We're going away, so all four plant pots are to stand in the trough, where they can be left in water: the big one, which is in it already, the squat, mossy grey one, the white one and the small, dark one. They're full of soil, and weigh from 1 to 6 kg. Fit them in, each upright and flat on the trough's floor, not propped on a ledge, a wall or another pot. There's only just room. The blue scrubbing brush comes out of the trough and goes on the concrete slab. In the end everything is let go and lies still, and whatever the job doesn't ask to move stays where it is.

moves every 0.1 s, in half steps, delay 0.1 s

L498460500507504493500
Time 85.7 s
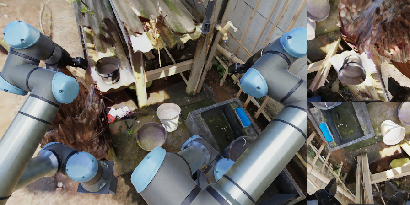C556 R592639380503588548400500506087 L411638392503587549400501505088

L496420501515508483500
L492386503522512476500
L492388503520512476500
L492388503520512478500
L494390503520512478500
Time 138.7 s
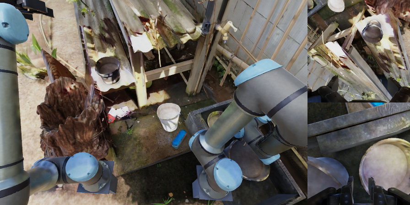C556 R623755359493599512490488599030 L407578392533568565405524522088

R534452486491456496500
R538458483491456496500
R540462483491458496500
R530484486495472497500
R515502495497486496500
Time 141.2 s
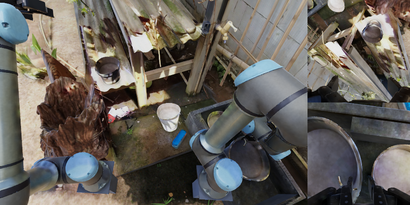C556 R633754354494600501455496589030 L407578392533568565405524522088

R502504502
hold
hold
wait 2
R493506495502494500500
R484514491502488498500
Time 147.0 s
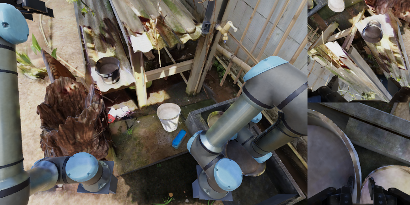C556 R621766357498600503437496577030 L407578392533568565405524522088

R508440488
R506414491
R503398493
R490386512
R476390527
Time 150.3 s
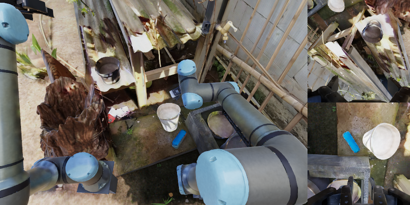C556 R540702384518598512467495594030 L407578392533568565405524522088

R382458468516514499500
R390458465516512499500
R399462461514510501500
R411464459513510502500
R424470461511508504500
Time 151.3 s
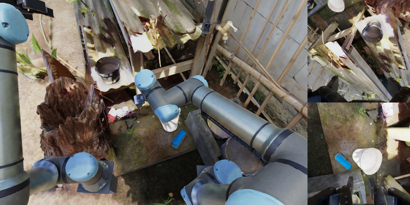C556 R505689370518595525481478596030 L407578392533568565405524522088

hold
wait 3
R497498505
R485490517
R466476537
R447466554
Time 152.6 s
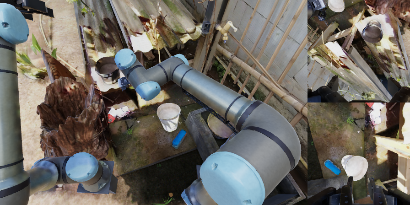C556 R482677392518595526479477595030 L407578392533568565405524522088

R375472604
R372482601500496500500
R369492595
R374504588500496500500
R378514577500496500500
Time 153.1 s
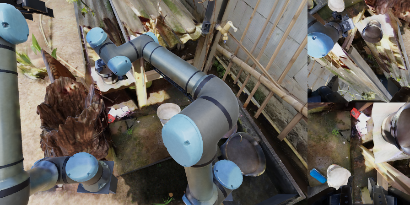C556 R453673415517595527477477595030 L407578392533568565405524522088

R386520567
R394526556500496500500
R409528545
R423530534
R438526526500498500500
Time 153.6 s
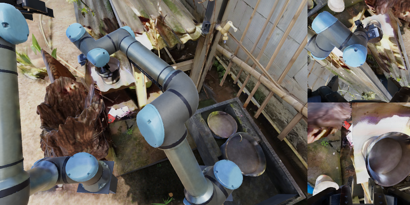C556 R432678426516595527474477594030 L407578392533568565405524522088

R454522516
R473514509
R488506502
hold
hold
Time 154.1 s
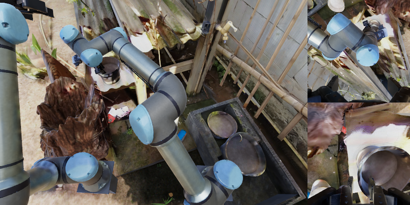C556 R425682429516595528473477594030 L407578392533568565405524522088

hold
hold
R501512504500502500514
R501524508498504500514
R502534510498504500512
R504534511500504500500
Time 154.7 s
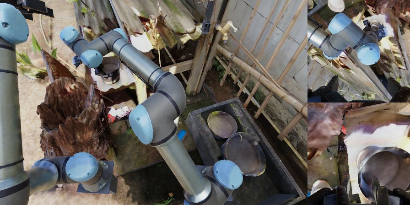C556 R425685430516595527475478594044 L407578392533568565405524522088

R504532511500504500500
R504530511500506500500
R504528509
R501518508
R503520508
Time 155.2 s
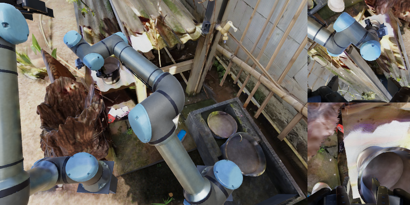C556 R425691432517595526478478595044 L407578392533568565405524522088

R503518508500502500500
R505520507
R505518507
R505518507
R505516505
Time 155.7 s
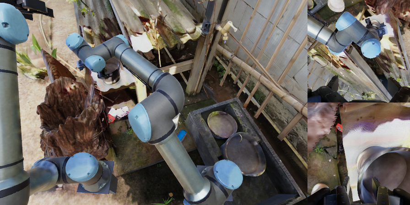C556 R426695433517595526478478595044 L407578392533568565405524522088

R505514505
R505512505
R503510506
R503512506
R503510504
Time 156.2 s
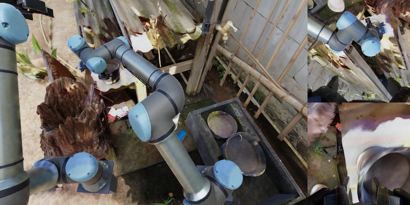C556 R426697434517595526478478595044 L407578392533568565405524522088

R505508503
R505508503
R503506506500502500500
R503504506
R503506504
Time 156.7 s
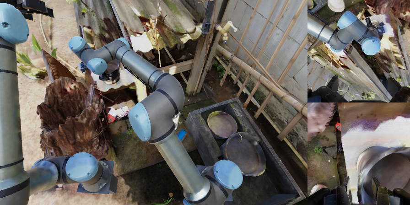C556 R426699434518595526479478595044 L407578392533568565405524522088

R505506503
R503504504
R503504504
R503506504
R503508504
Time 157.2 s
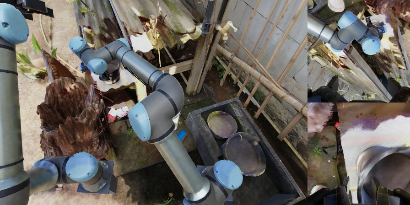C556 R427700434518595526479478595044 L407578392533568565405524522088

R503508504
R503506504
R503506504
R503504504
R503502504
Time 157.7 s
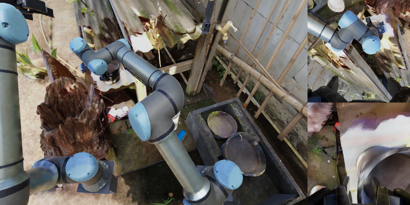C556 R427701435518595526479478595044 L407578392533568565405524522088

R502502502
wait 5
R502500502500500500460
R502500502500500500460
R500498502500500500460
R500498500500500500475
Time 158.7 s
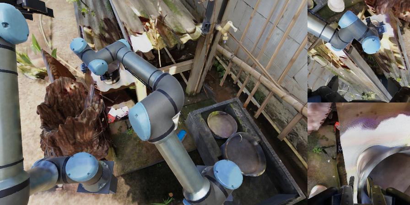C556 R427702435518595526479478595020 L407578392533568565405524522088

R500498498500500500487
R500498498500500500487
R500498500500500500487
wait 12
R500496498
R500492498
R500488498494502499490
R500482498490502500490
R498480500490504500490
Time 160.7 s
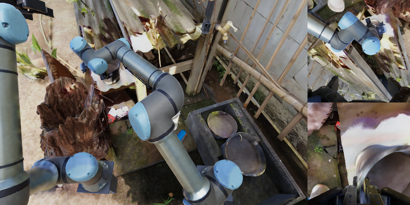C556 R427700435518595524479480596013 L407578392533568565405524522088

R500482500492502499490
R500476502
R500472502
R502468500
R502466500
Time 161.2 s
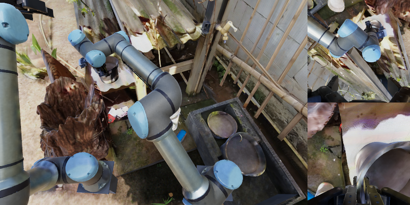C556 R427694435519596519481485597013 L407578392533568565405524522088

R506464497
R507458495
R512462490
R516460487
R512474490
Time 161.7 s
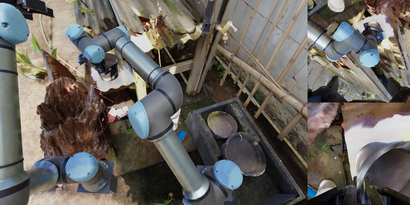C556 R429687433519596519481485597013 L407578392533568565405524522088

R507486495
R502494500
R502496500
R502496500
R500494500
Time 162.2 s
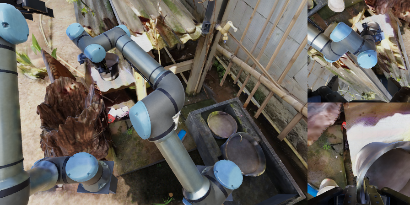C556 R430687432519596519481485597013 L407578392533568565405524522088

R500492502
R500492502
R504490497
R507490495
R512488490
R514486489
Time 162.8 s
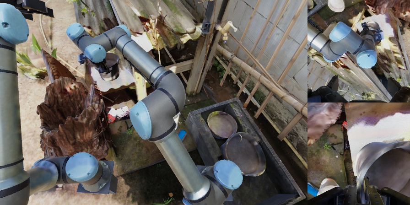C556 R430686432519596519481485597013 L407578392533568565405524522088

R519490482
R521490482
R525492479
R525492479
R526494477
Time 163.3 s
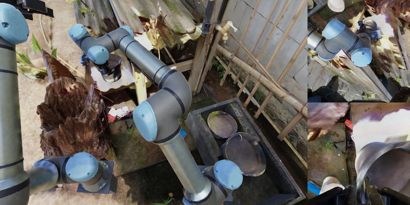C556 R435685427519596519481485597013 L407578392533568565405524522088

R525494479
R525494479502502500490
R525494479
R527494479
R524494477
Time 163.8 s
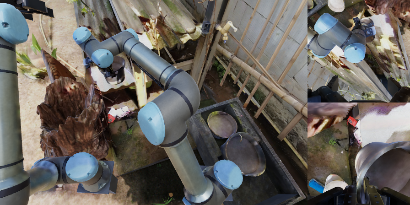C556 R441685422520596519481485597013 L407578392533568565405524522088

R525494479
R525494479
R525494479
R527496479
R518496487
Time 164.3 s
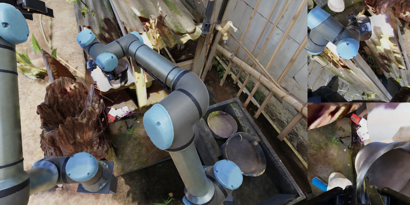C556 R446685417520596519481485597013 L407578392533568565405524522088

R518496487
R518494485
R526494477
R527494479500502502490
R527496479
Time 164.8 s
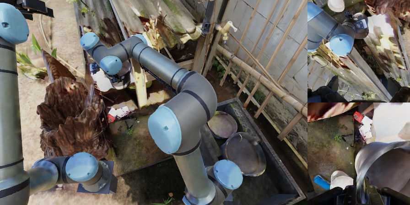C556 R451685413520596519481485597013 L407578392533568565405524522088

R525496479
R525496479
R525496479
R518496485
R518496485
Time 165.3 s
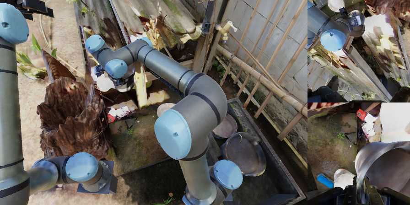C556 R456685408519596518482485597013 L407578392533568565405524522088

R520496484
R527496479
R525496479
R524496477
R524498477
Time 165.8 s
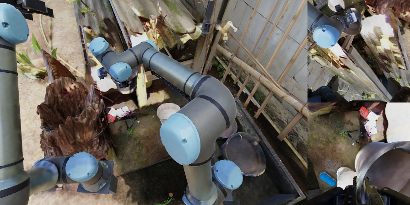C556 R461685404519596518482485597013 L407578392533568565405524522088

R525496479
R525496479
R518496485
R518498485500502500490
R520498486
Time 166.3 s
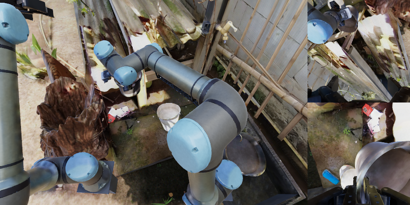C556 R466685400519596518482485597013 L407578392533568565405524522088

R527498481
R527498479
R527498479
R527498479
R527498481
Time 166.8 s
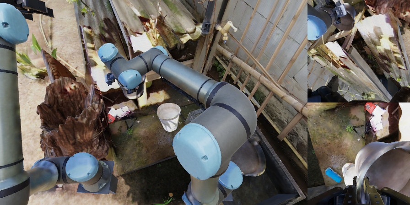C556 R472686395520596518483485597013 L407578392533568565405524522088

R527498479
R518498487
R518500489
R521500492
R530502486502498500490
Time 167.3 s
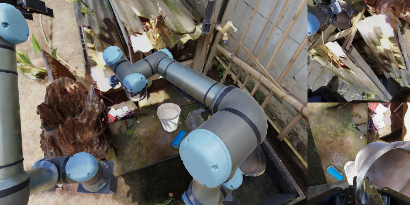C556 R476686392520596518483485597013 L407578392533568565405524522088

R530502488
R532502488502496500490
R532502488
R532502486500496500490
R530502486
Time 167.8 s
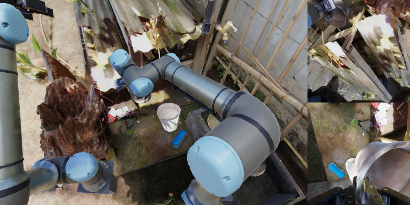C556 R483687388519596519481485597013 L407578392533568565405524522088

R521500492500496502490
R521502494
R523502494502496502490
R531504490
R531504492502496500490
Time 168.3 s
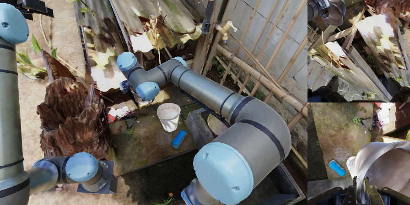C556 R489688386518596520478484596013 L407578392533568565405524522088

R533504492500496500490
R533504492
R531504490500496500490
R531504492
R521502494
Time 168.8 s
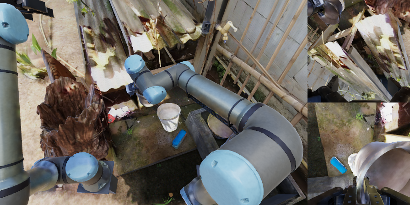C556 R496690384518596520475485596013 L407578392533568565405524522088

R522502496502496500490
R524504496
R533506494500494500490
R533504494
R531506492500494502490
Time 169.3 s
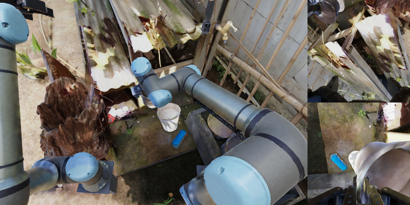C556 R502691383518596520472485595013 L407578392533568565405524522088

R531506492
R531506494502494500490
R531504494
R522502496
R522502496500498502490
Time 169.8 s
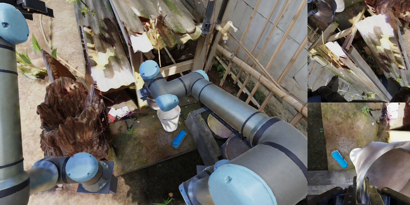C556 R509692381517596521469485594013 L407578392533568565405524522088

R524504496500496502490
R533506494500494500490
R531506494500494500490
R531506494
R531506494502496502490
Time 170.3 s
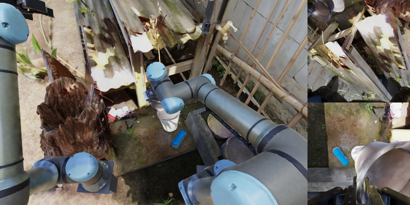C556 R515694380516596521466485593013 L407578392533568565405524522088

R531506494502494500490
R531506494502494500490
R522502496
R522502496500496500490
R524504498
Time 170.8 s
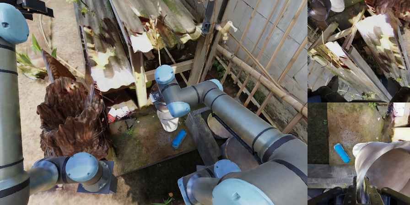C556 R521695379515596522463485591013 L407578392533568565405524522088

R531508494500494500490
R531506494
R531504494500494502490
R532506496500494502490
R531506494500494502490
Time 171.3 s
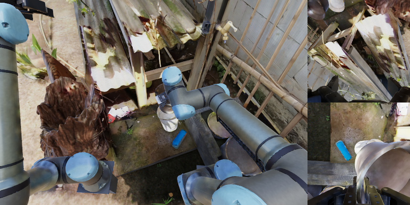C556 R528697378514596522459485590013 L407578392533568565405524522088

R531506494502494500490
R522502496
R522504496502496500490
R524504496500496500490
R531508494500494500490
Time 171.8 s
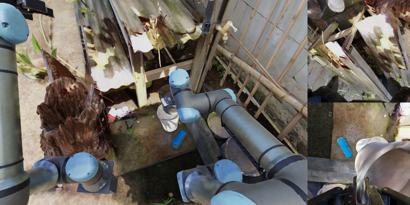C556 R534698376513596523455485588013 L407578392533568565405524522088

R530506497500494500490
R532506496502494502490
R532506496502494500490
R531506494500494500490
R530506495500494500490
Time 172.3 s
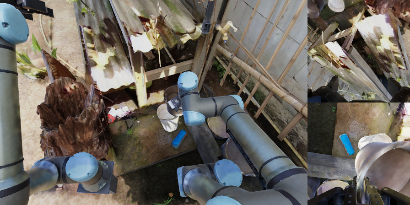C556 R541700375512596524451485586013 L407578392533568565405524522088

R522504496
R522506496502496500490
R524504498500494500490
R531506494500494500490
R530506495500494502490
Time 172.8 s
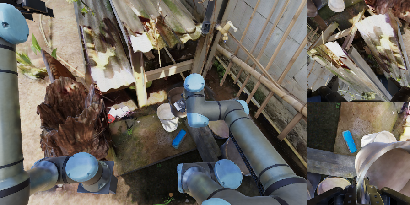C556 R547701375511596524448485584013 L407578392533568565405524522088

R529508493500494502490
R532506496502494500490
R532506496502494500490
R532506496502494500490
R520504498
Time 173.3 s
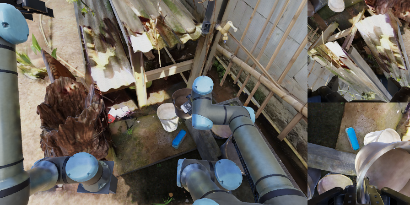C556 R554703373510596525444485581013 L407578392533568565405524522088

R520504498500494500490
R522504498
R531508494500492500490
R531508494500494500490
R531508494500492500490
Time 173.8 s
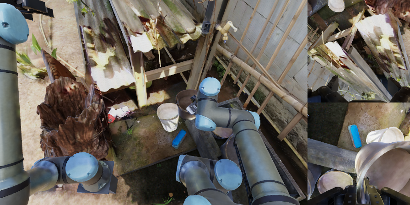C556 R560704372509596525440485578013 L407578392533568565405524522088

R532506496500494500490
R530508495500492502490
R530508495500494502490
R520506496
R520504496500496500490
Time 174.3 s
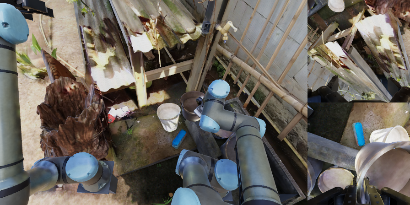C556 R567705371507596526437485576013 L407578392533568565405524522088

R522506496500494500490
R531508494500492500490
R531508494502492500490
R531508494502494500490
R530508495500494500490
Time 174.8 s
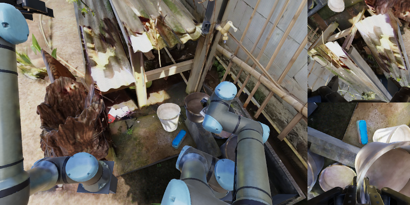C556 R574707370506596526433485572013 L407578392533568565405524522088

R530506497500494500490
R530506495500492502490
R520506496
R520506496500494500490
R522506496500494500490
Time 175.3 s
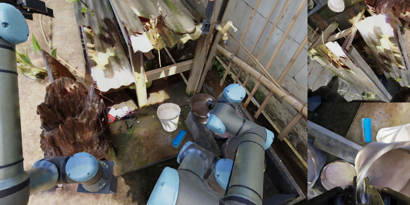C556 R579708369505596526429484569013 L407578392533568565405524522088

R531508494500492500490
R529510493500494502490
R530510495500492500490
R530508495500494500490
R530508495500492500490
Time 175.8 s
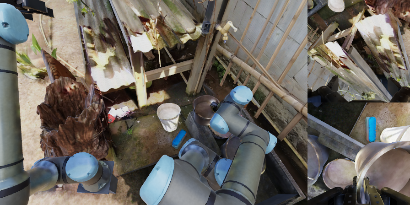C556 R587710368504596526425485565013 L407578392533568565405524522088

R529508493500494502490
R519508494
R520506496500496502490
R520508496500494500490
R529508493500492500490
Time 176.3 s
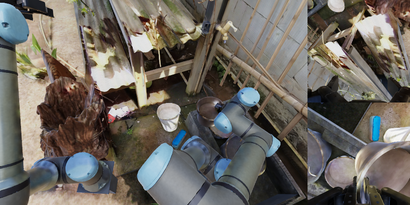C556 R593711367502596527423485562013 L407578392533568565405524522088

R529510493500492500490
R531510492502492502490
R529510493500492502490
R529508493500492500490
R528508495500492500490
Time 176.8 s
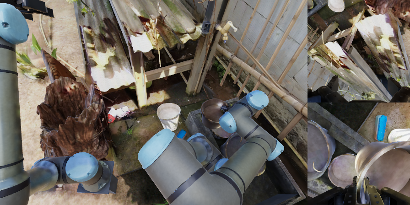C556 R599713365500596527419485557013 L407578392533568565405524522088

R520506496
R520506496502496502490
R521508494500494500490
R529508493500492500490
R529508493500492500490
